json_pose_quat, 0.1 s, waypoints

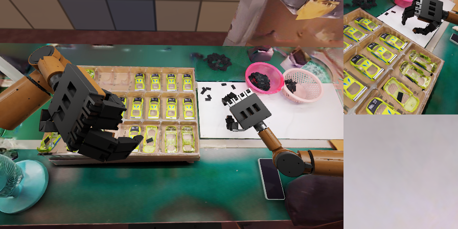R 537 -285 22, 26 -5 -97, -96 12 -26, 63, tips -96 -75 148, -112 -136 153, -89 -155 151, -37 -90 43, -19 -109 34. L 305 167 357, 1 -49 -87, -26 -84 47, 67, tips -95 70 152, -115 139 154, -91 159 152, -37 90 43, -19 109 34. Camera 180 44 776, 41 -4 -91, -3 -100 3
{"right": {"position": [0.537, -0.285, 0.022], "rotation": [0.082, -0.654, 0.745, -0.103], "gripper": 0.063, "thumb": [-0.096, -0.075, 0.148], "index": [-0.112, -0.136, 0.153], "middle": [-0.089, -0.155, 0.151], "ring": [-0.037, -0.090, 0.043], "little": [-0.019, -0.109, 0.034]}, "left": {"position": [0.305, 0.167, 0.357], "rotation": [0.252, 0.959, -0.126, 0.037], "gripper": 0.067, "thumb": [-0.095, 0.070, 0.152], "index": [-0.115, 0.139, 0.154], "middle": [-0.091, 0.159, 0.152], "ring": [-0.037, 0.090, 0.043], "little": [-0.019, 0.109, 0.034]}}

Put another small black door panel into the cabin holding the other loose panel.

{"right": {"position": [0.529, -0.285, 0.021], "rotation": [0.085, -0.665, 0.735, -0.102], "thumb": [-0.096, -0.076, 0.147], "ring": [-0.038, -0.091, 0.042], "little": [-0.019, -0.109, 0.035]}, "left": {"position": [0.305, 0.168, 0.356], "rotation": [0.252, 0.959, -0.126, 0.036], "gripper": 0.066, "thumb": [-0.095, 0.071, 0.152], "index": [-0.115, 0.140, 0.154], "ring": [-0.037, 0.091, 0.042]}}
